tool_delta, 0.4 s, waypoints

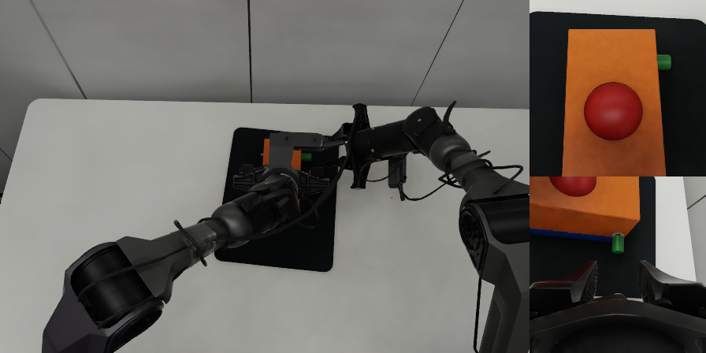R 140 864 473, -58 77 25, 6 -27 96, 39. L 33 813 396, 6 81 59, 100 -3 -6, 98. Camera 952, 0 90 44, 100 0 0

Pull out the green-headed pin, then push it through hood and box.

R500499498500500500501 L498499500501499500501
